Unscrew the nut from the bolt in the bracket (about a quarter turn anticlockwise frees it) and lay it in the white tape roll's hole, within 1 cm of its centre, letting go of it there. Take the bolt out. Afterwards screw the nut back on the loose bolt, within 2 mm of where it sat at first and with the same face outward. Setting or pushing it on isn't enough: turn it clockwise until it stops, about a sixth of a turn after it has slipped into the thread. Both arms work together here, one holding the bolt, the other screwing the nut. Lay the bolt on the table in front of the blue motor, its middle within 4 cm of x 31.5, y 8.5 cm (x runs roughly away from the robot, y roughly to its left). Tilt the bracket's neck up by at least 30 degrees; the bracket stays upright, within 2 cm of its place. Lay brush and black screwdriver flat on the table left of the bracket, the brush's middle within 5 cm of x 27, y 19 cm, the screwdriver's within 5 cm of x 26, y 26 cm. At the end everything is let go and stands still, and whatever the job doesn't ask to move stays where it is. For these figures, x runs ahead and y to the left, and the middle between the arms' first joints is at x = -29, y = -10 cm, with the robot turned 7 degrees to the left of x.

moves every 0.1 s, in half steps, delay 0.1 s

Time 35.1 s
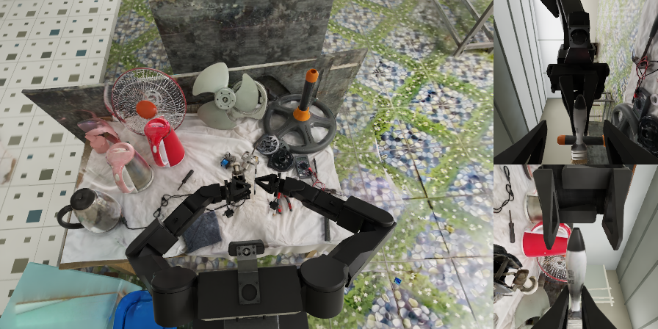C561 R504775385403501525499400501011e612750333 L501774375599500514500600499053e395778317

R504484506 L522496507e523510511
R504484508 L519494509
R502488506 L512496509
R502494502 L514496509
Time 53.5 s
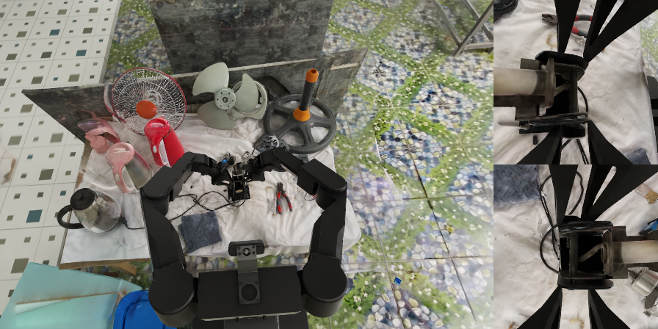C561 R495808402449586494488500599024e573739361 L479810398566573483511467406023e417736354

R498510496
R498510496
R498508496
R498506496
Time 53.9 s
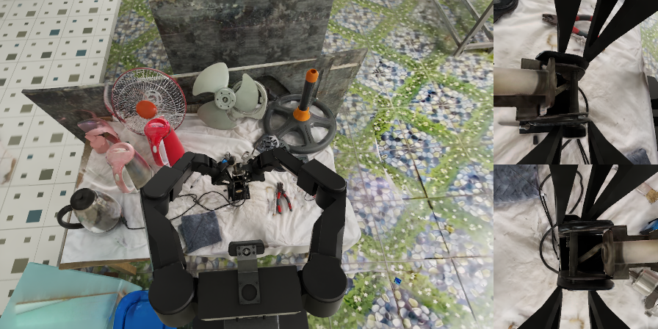C561 R495809402450586494488500599024e573739361 L479810398566573483511468406023e417736354

R498504498
hold
hold
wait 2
R500500498500500500476 L502500500500500500477
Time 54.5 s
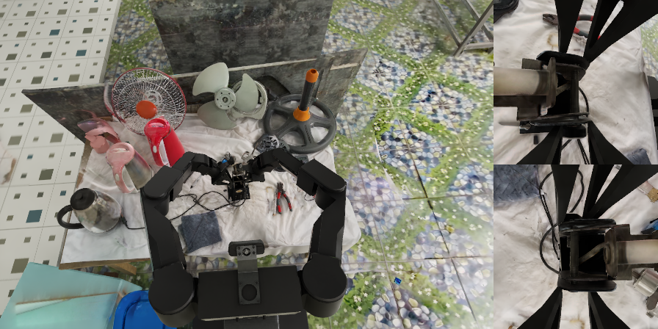C561 R495809402450586494488500599024e573739361 L479810398566573483511468406023e417736354

R498500498500500500476 L502500500500500500477
R498500498500500500488 L502500498500500500489
R500500498500500500488 L502500498500500500490
R500500498500500500488 L502500498500500500490
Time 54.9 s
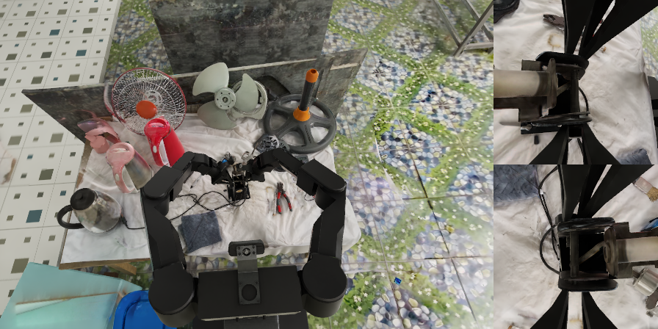C561 R495809402450586494488500599012e573739361 L479810399566573483512468406012e417736354

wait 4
R500500498508500500490
R500500498516500503490
R500500496526500506490
R502502492534500506490
R503502490536500506490 L500500496
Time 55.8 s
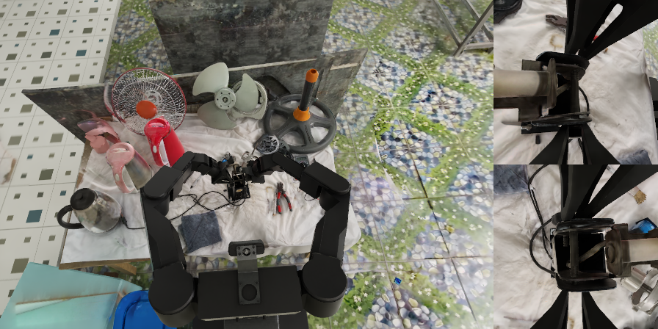C561 R495809403449586511488480597012e578741359 L479810399567573484513468406012e417736354

R503500490536500508490 L500500494
R503500490536500508490 L500500494
R505500490536500506490 L500500496
R505500490536500506490 L500500496
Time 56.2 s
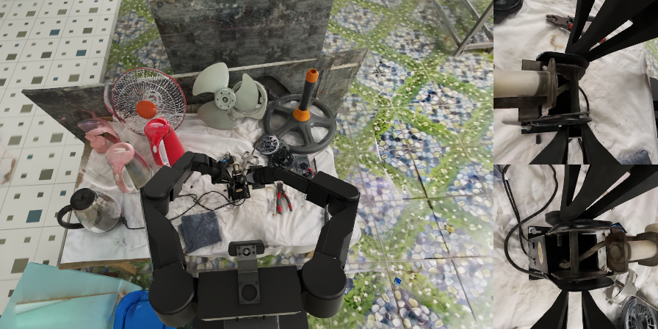C561 R495809403447577536490452587012e586746354 L479810399567573484513468406012e417736354

R505500490534500506490
R507502490534498506490
R507502490536498506490e524540469
R509502490536500506490e522540469
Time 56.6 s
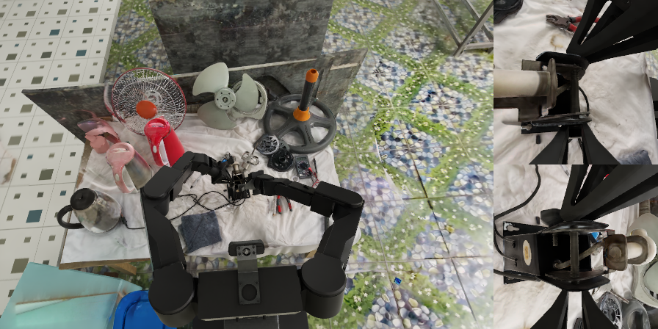C561 R495809403444564553491432572012e590752350 L479810399567573484513468406012e417736354

R509504490532500506490
R508500494534500504490
R508502494536500504490
R508502494536500504490
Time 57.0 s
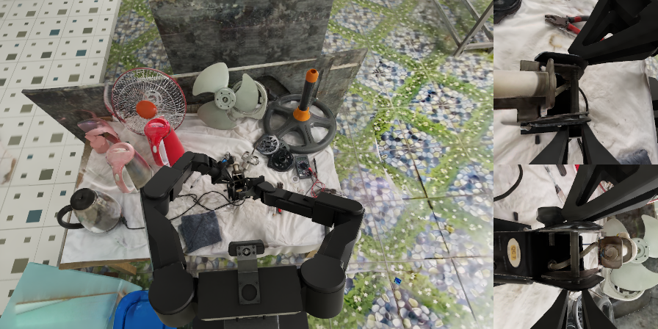C561 R495809402442541571495412547012e591760345 L479810399567573483512468406012e417736354

R510504497534500504490
R510504501534500504490
R508504502534500502490
R506504504522500501490 L496502504
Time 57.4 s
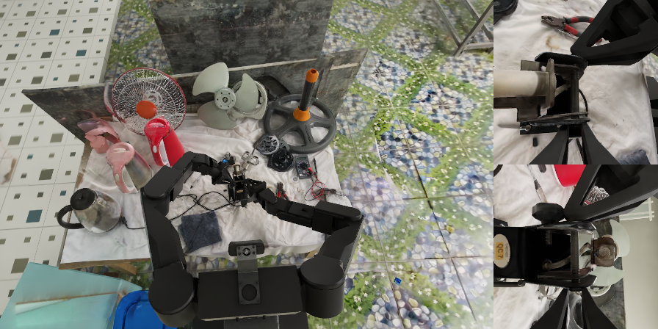C561 R496808401441522578498403525012e591766342 L480810398567572482510467406012e417736354

R502506504510500501490e497516490 L494500504
R508504504e503510490 L494500504
R514504505 L494500506
R526502508 L494500504
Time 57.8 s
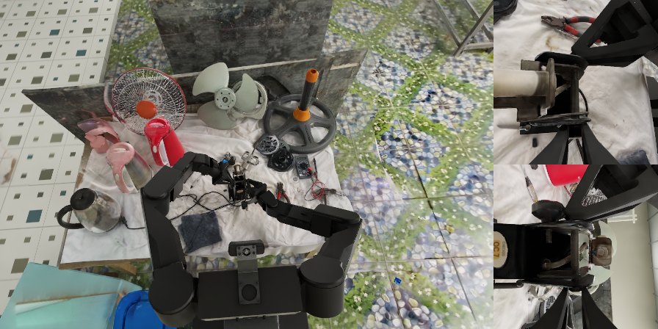C561 R497808401440515579499402518012e591768340 L480810398567572482511467406011e418736354

R541502510498502500490 L496500502
R567500514490508501490 L496500502
R593500517480516503490
R577496517488512501490
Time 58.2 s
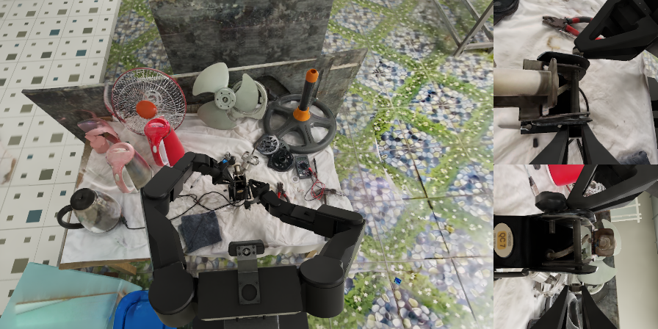C561 R503811400441522578501404528012e595767338 L481810398567572483511468406011e418736354

R571480526488516505490
R571484526475520509490
R585482527473522508490
R592482533473524508490
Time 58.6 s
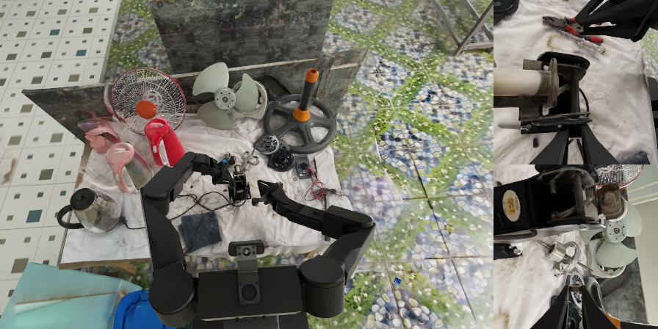C561 R514812401448533578511411545012e602764334 L481810398567572483511468406011e418736354

R586480533475524509490
R582480533475522509490
R584480535475522509490
R590478541478524507490e535472478
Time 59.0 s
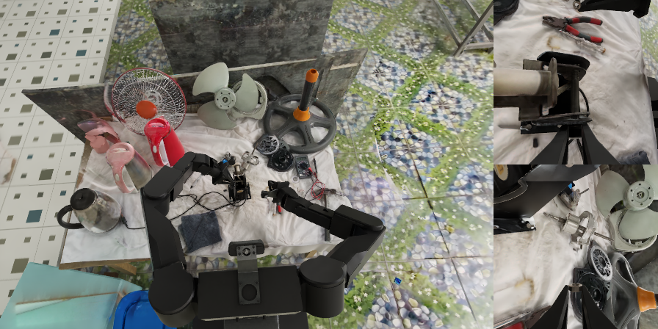C561 R525815402454549574524427564012e608760331 L480810398567572483511468406011e418736354

R590478543478524507490e533474480
R592484541475526509490
R598500540474526504490
R602498544474528504490
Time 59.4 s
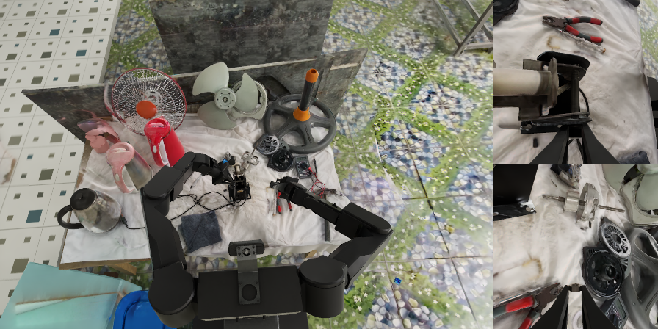C561 R534816404457561567536443574012e612757329 L480810398567572483511468406011e418736354

R599492550476528505490
R597492550478526505490
R597500550476528507490
R597506550474528504490
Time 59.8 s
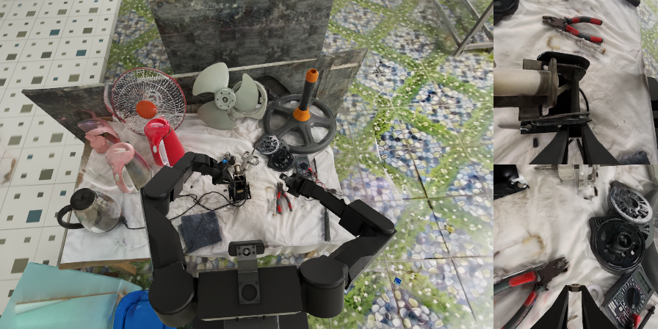C561 R546821406461575554550468580012e613754329 L480810398567572483511468406011e418736354

R593510550474528504490
R583514551476528507490
R556502543488520503490
R536504540492516504490
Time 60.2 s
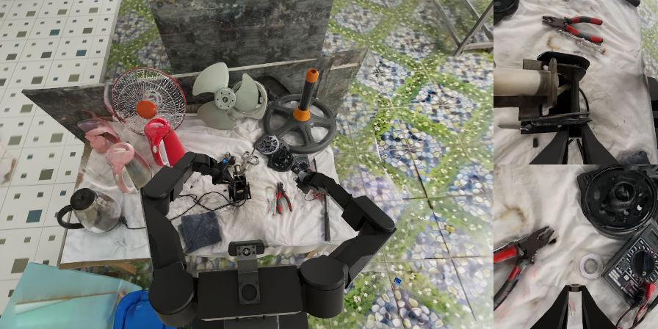C561 R559828410466583543562486577012e612753331 L480810398567572483511468406011e417736354

R524506533490514507490
R530510538488516505490
R532502536492514504490
R528496536498512502490
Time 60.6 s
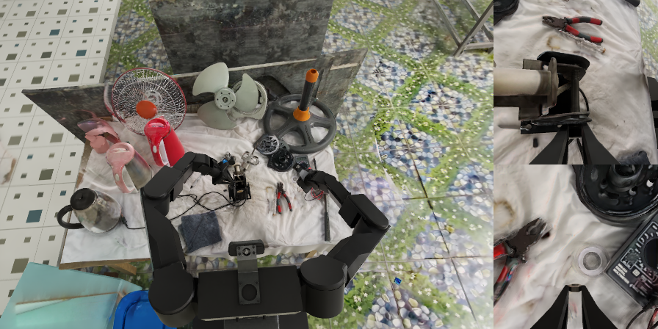C561 R560833411464586536567497575012e609755333 L480810398567572483511468406012e417736354

R522494531500510500490
R516494529500508502490
R512492527500506502490
R516492527500508500490
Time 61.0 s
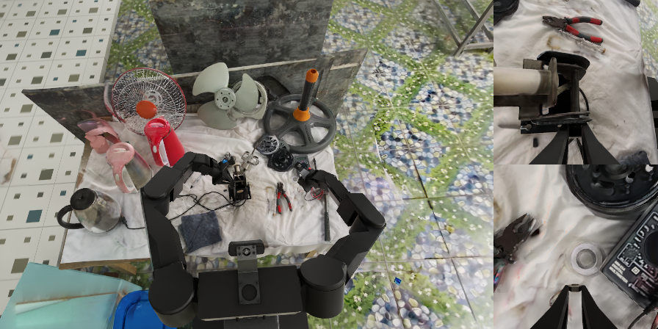C561 R561836412465587534568499573012e607756335 L480810398567572483511468406012e417736354

R516492527500508502490e490504507
R515492525500506502490e492504506
R515488525502508502490
R517490517502506498490
